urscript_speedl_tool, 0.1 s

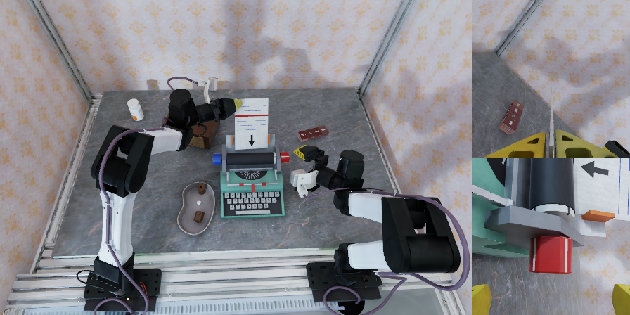R 200 751 485, -67 34 66, -2 -90 44, 74. L 14 641 634, 94 -5 35, 23 -68 -70, 1. Camera 866, 1 83 56, 100 -1 0

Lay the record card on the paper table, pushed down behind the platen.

speedl(in_tool([0.000, 0.000, 0.000, 0.00, 0.00, 0.00]), a=5) # right
rq_move(51) # right
speedl(in_tool([-0.008, -0.026, 0.005, -0.31, -0.01, -0.07]), a=5) # left
rq_move(255) # left
